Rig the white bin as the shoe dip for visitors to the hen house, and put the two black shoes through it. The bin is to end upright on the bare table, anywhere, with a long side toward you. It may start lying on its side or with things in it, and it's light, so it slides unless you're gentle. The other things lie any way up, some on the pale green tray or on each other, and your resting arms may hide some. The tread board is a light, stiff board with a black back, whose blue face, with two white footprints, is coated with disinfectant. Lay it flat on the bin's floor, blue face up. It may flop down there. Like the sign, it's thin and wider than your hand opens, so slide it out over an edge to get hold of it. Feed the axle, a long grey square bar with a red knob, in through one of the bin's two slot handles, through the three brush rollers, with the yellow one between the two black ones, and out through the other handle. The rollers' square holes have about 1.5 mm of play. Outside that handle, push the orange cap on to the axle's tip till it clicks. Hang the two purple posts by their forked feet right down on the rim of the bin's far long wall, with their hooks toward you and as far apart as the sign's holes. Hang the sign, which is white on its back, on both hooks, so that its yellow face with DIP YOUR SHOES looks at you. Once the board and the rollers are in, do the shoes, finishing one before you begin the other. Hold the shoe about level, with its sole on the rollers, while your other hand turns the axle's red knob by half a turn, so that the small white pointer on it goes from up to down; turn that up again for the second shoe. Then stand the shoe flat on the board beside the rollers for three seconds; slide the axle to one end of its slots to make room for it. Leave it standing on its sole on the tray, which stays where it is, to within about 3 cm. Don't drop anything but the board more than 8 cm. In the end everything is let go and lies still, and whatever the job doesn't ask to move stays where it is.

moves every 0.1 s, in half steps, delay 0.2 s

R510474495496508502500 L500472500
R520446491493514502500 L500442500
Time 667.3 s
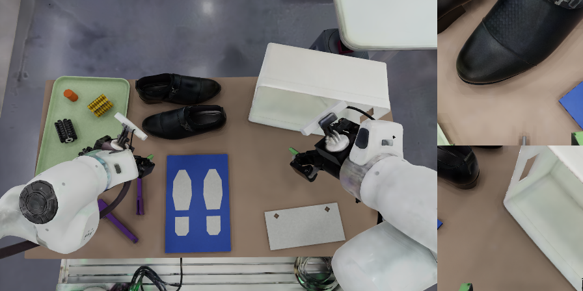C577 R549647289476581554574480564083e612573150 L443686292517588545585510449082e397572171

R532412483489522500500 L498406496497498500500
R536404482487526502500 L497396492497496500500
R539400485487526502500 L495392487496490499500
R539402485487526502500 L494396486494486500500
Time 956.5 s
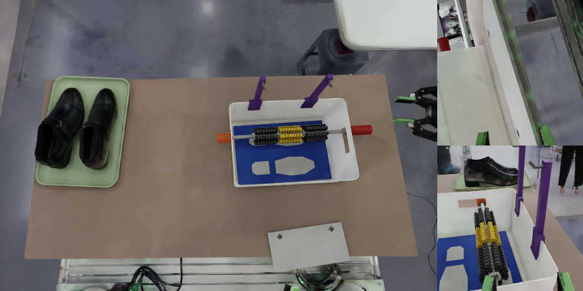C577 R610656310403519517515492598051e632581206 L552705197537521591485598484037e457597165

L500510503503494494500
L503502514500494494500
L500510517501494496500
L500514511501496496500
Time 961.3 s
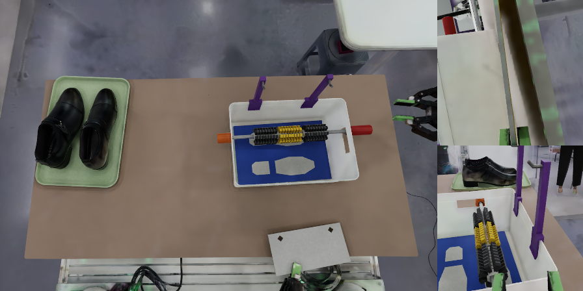C577 R610657310403519518516492598036e632581206 L555702211526517595482598488005e461601168

L479430502507490534495
L479430502508490535495
L477432503507488537495
L477428503507488537495
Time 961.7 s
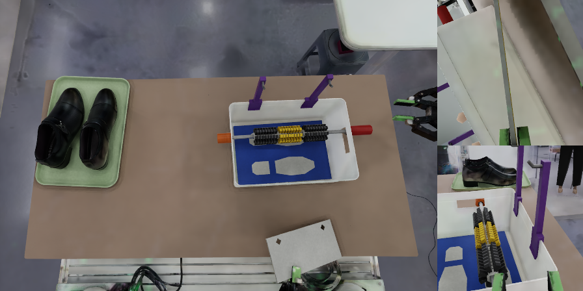C577 R610657310403519518516492598036e632581206 L550691211516519597457589489005e456595168

L478420509508488535495
L473420511508490532495
L482446508506492520495
L480446509503494517495
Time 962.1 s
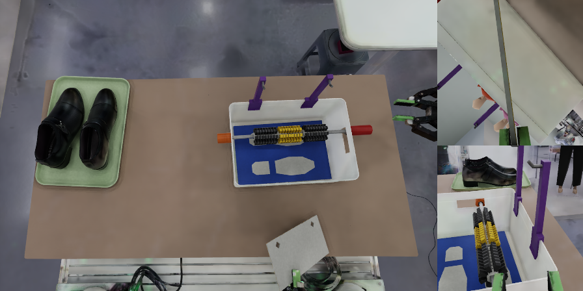C577 R610657310403519518516492598036e632581206 L547679212505519598437577489005e452592168

L475436515506492522495
L472422518506492522495
L474422516505492521495
L472428518505494521495
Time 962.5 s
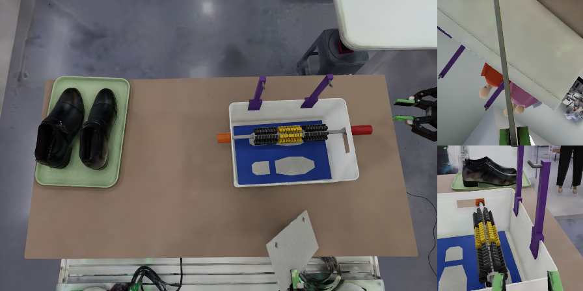C577 R610657310403519518516492598036e632581206 L542667215497517599425564487005e447588169

L471426519506492522495
L479444513505494515495
L478446515505494515495
L477438522506492522495
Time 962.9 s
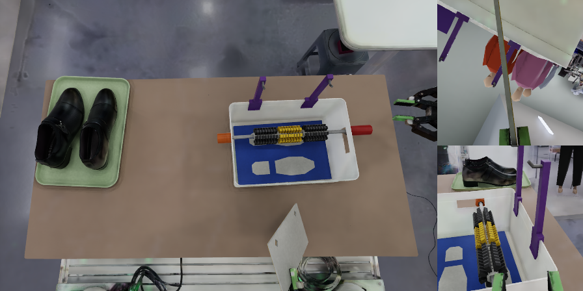C577 R610657310403519518516492598036e632581206 L538655218491514599416553485005e442584169

L472426526506492522495
L475430532505492527495
L473438538507490534495
L476444546510488537495
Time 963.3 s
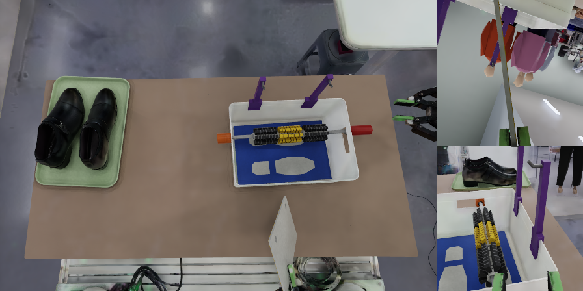C577 R610657310403519518516492598036e632581206 L534645222486511598410539483005e439583170

L482450546507490537495
L484460546507490537495
L486466547508490535495
R478484485492504500500 L487474548511490535495
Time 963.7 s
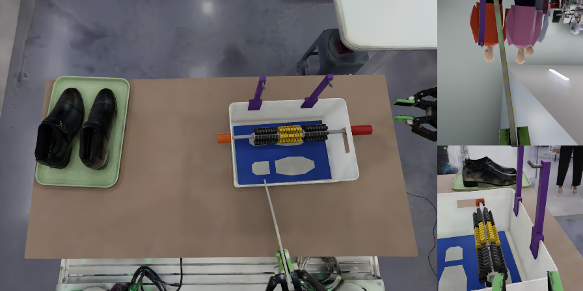C577 R610657310403519518516492598036e631580205 L529636232477502597403510477005e439583172

R457470470483510503500 L490478546509490534495
R462474473487508502500 L492480529508494521495
R464478474486508500500 L495480523505494515495
R462478476480510503500 L494482521503494520495
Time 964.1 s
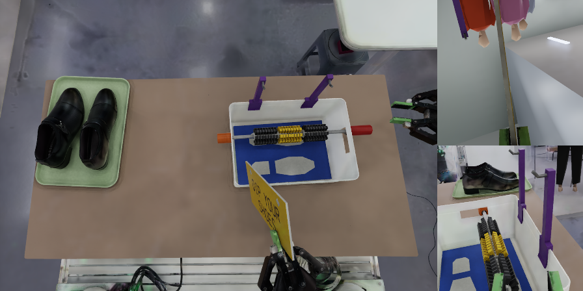C577 R605653306404519520520498598036e625577202 L528634241473493596404490472005e441584174

R447468463479512502500 L491482533506492522495
R460472473487508499500 L494486524508494515495
R462476476487508502500 L495484520506496514495
R461476471480512506500 L495480520506494520495
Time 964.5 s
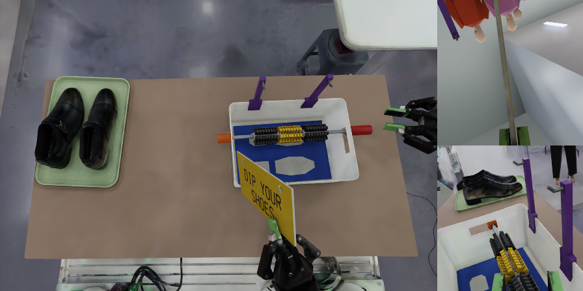C577 R595646299405522524527511596036e610571193 L527634247471488595408476469005e443585175

R448468462479514502500 L492480531508492521495
R458472472486508498500 L494486524506494514495
R460476476484508502500 L495484520506496514495
R462476473480510506500 L494480521506494520495
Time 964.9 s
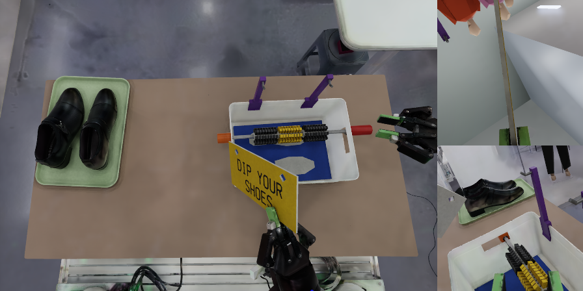C577 R586641293407524529534523591036e595570183 L526633252470482594413464465005e445586177

R448468462480512503500 L491482533508494524495
R458472472484508499500 L495486523508496515495
R462476476484508502500 L496484519506496514495
R464476474482510505500 L494480521505494518495
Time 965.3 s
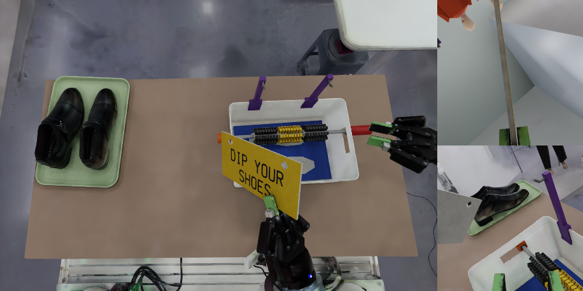C577 R579636288408525531539534586036e583571174 L525633257470477593420453462005e446587178

R448468462479512502500 L492480531506494522495
R457476470484510499500e450530431 L494486521508496515495
R464478474484510502500e464530436 L496484519506496514495
R464478474480510506500 L495482520506494520495
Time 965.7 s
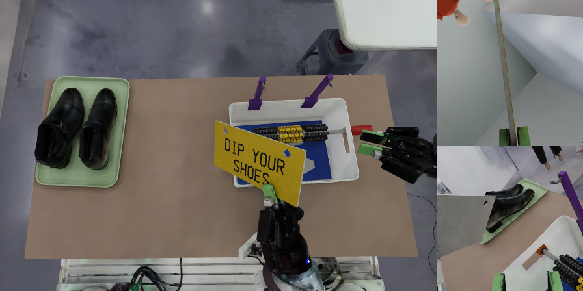C577 R569629281411529535545545577036e569578160 L525632263471471591429443459005e447588180

R448468465479512502500 L492480531508494521495
R458474472486510498500 L494486521508496515495
R462480476486510500500 L498486514506496511495
R464482477482510505500 L498482511506496511495
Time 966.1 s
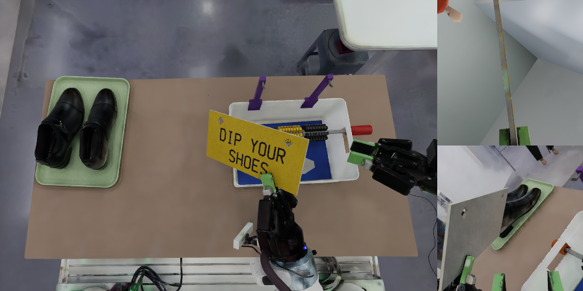C577 R560623275413532538549555567036e562586147 L524631269473465590439434456005e448589181

R458476472482510502500 L495482514506496511495
R462478473484510499500e487544444 L496484513505496510495
R481490488490506502500e502518472 L499486504504498504495
R487494493493504502500 L499484499
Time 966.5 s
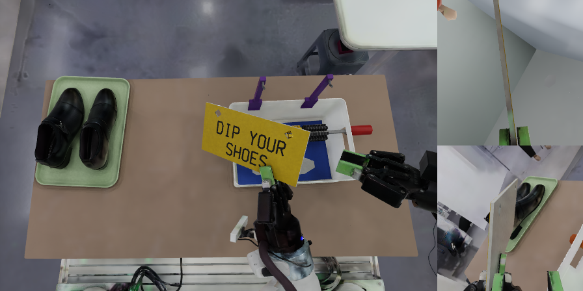C577 R553618269415534540552563557036e557594137 L523631271474462589446429454005e448589182

R487494493492504500500 L499486499
R481490491492504500500 L499486499
R481494491493504499500 L499486499
R489498495494504500500 L499486499
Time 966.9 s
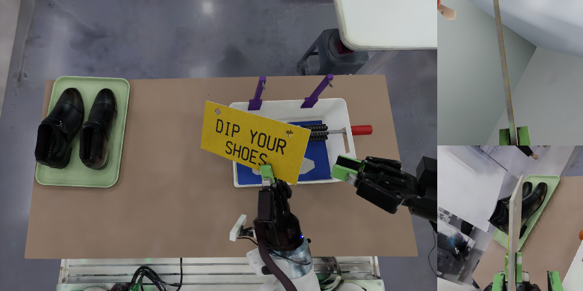C577 R549616267415535540553567553036e556598132 L523631272474462589446429454005e448589182

R490498496494504500500 L498490496
R490496496494502500500 L498494496
R490496496494502500500 L499496499
R493498496
